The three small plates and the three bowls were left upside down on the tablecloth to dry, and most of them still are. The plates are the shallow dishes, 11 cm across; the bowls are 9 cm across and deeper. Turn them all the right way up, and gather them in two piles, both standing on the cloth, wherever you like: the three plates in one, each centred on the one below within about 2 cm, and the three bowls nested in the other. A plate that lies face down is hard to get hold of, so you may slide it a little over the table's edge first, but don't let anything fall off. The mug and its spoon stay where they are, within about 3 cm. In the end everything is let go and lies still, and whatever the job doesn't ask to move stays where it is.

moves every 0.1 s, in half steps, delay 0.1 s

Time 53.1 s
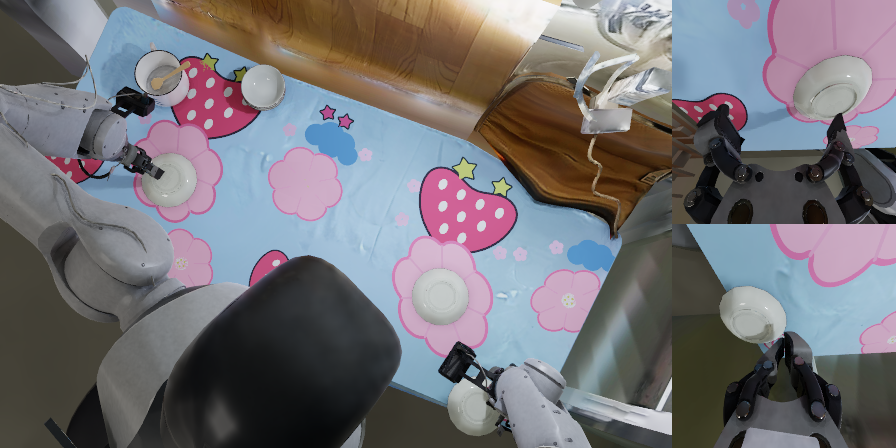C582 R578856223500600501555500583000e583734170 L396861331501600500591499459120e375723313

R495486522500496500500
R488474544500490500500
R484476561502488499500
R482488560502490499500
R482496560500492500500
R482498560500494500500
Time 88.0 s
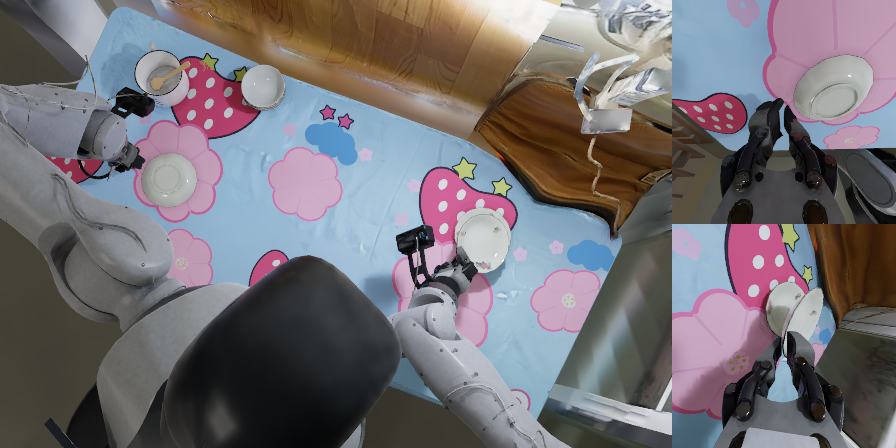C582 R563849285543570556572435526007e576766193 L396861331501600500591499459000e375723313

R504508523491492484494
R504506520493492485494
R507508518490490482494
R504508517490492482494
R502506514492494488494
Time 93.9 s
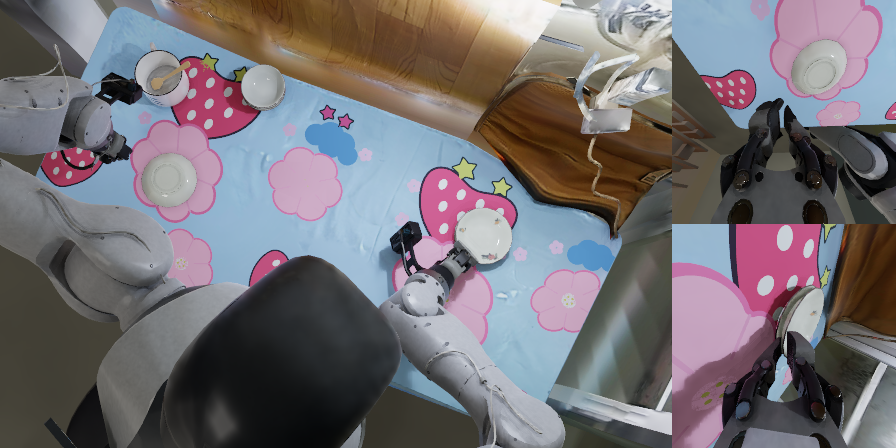C582 R567862289554566552549425544007e569771206 L395836330500600499591499460000e372706300

L504482505e507482496
hold
hold
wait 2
R500500500500500500514
R500500500500500500510
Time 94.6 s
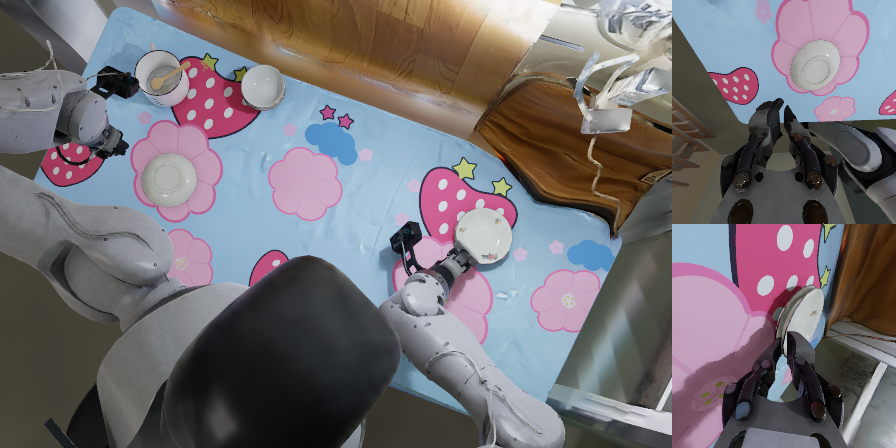C582 R567862289554566552549425544008e569771206 L396834331501600500591499459000e372702297

R500500500500500500507
hold
hold
hold
R488488489
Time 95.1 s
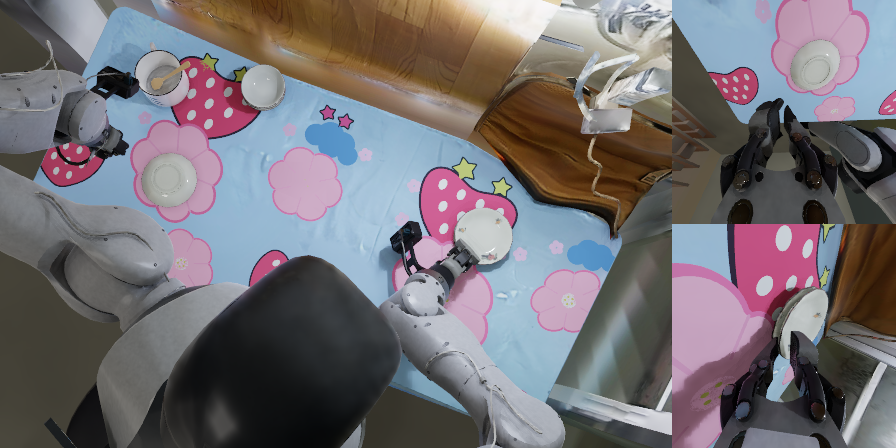C582 R567862289554566552549425544015e569771206 L396834331501600500591499459000e372702297

R476474478
R470464471
R471458472
R491450458502488512500
R507444444505478525500
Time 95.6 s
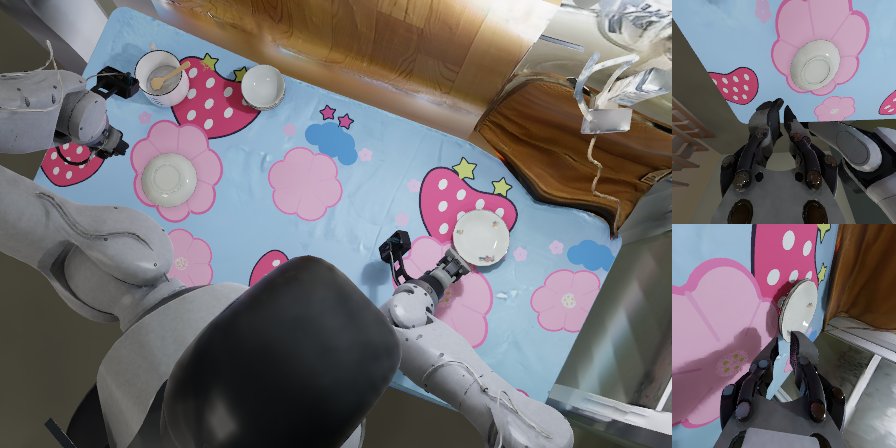C582 R560856283552567553550426546015e572767203 L396834331501600500591499459000e372702297

R541446434504486520500
R549452437503490513500
R536466459504494507500
R537470463502498506500e508474420
R533470462502494509500e503474411
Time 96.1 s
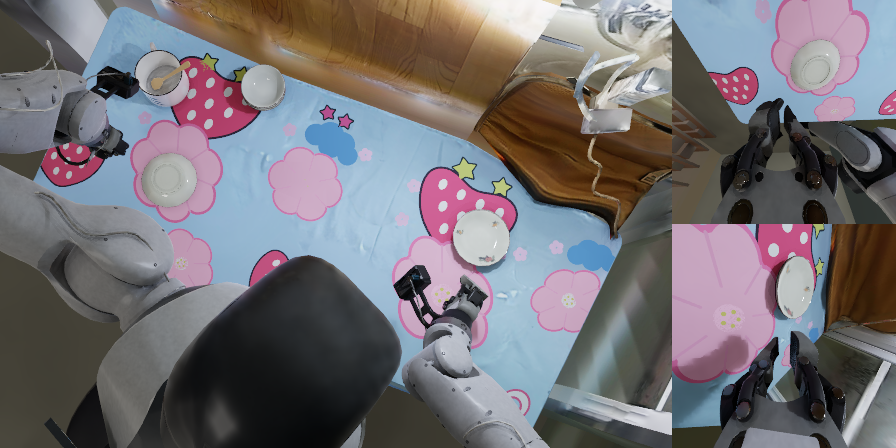C582 R565846270534573560554433551015e581754179 L396834331501600500591499459000e372702297

R543466455505494509500
R546464456504494507500
R546466456504496507500
R546466458504496507500
R546468456502496506500
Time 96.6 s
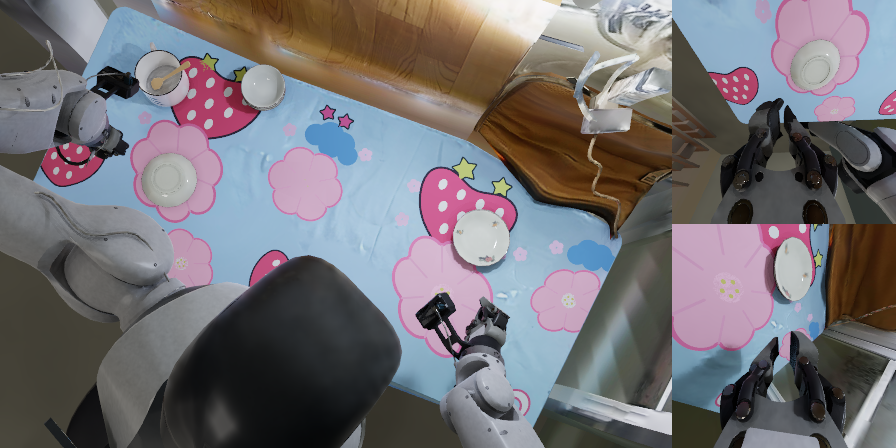C582 R573839258521574564555438555015e579747156 L396834331501600500591499459000e372702297

R548466457502496506500
R546466458504496507500
R549466459504496507500
R536478475
R534480479504500502500
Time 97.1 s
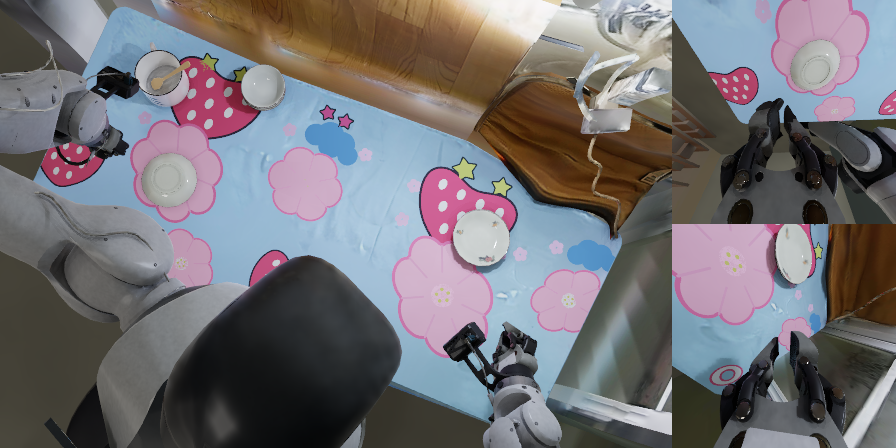C582 R581833249512575565557441558015e573743141 L396834331501600500591499459000e372702297

R526478478504494505500
R530482480
R525484486503500500500
R520486486
R524484485501498502500
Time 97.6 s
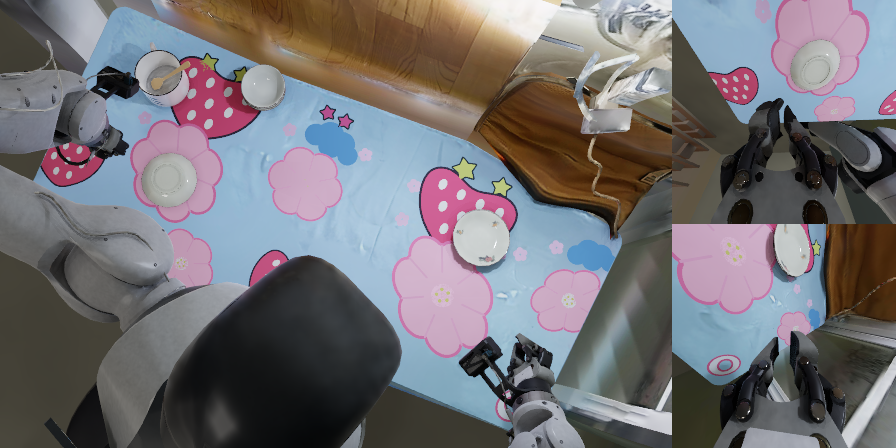C582 R585830244507574566557442559015e569742135 L396834331501600500591499459000e372702297

R515488493
R516490494
R513490494
R516488491
R515488493
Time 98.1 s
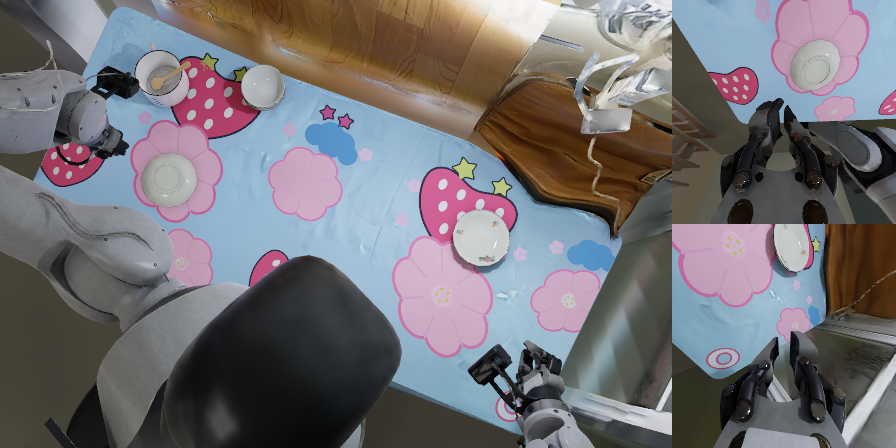C582 R588828241505575566557443560015e567742132 L396834331501600500591499459000e372702297

R513490491
R512492495
R509494498
R506494500
R506494500
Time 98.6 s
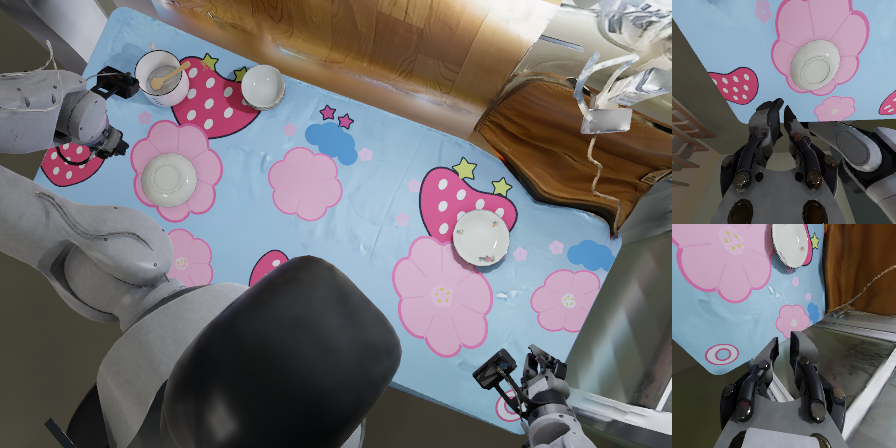C582 R590827240505575566557443559015e566742131 L396834331501600500591499459000e372702297

R504494502
R504496502
R503496500
hold
hold
hold
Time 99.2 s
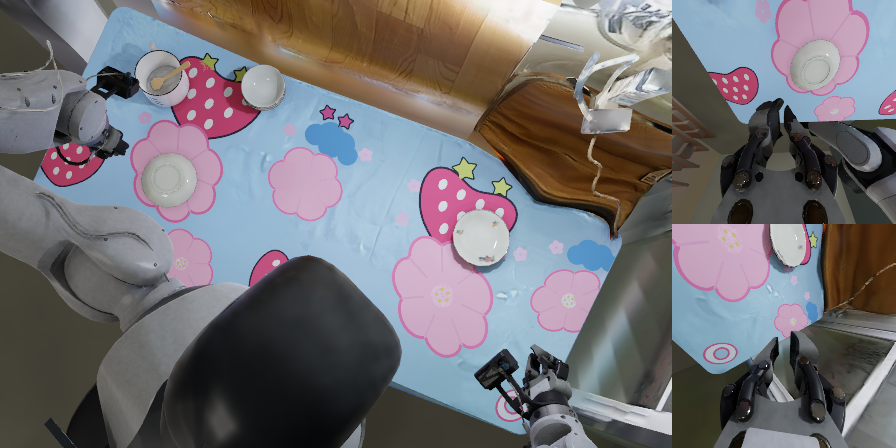C582 R590827240506574567557442559015e565742131 L396834331501600500591499459000e372702297

hold
L498500501e500500500
L494500505501504502500e501498502
L487500509504508505500e503496503
L482498516506512508500e504496502
L477498519508516509500e505494503
L475496524509520511500e507492505
L471494527510524512500e508492506
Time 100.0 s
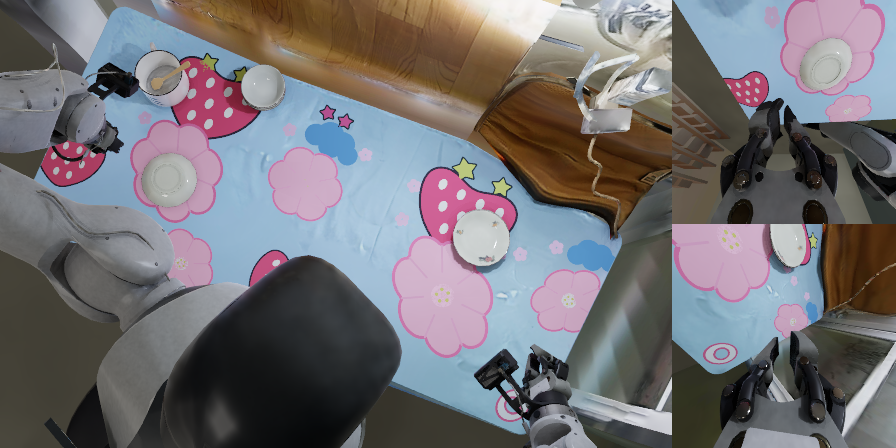C582 R590827240506574567557442559015e565742131 L391833334495600505585507448000e374701298

L470492533512528514500e509490508
L470492536513532515500e511490509
L473490539513536515500e513490510
L474488540513538518500e515490511
L477486543513540518500e516490513
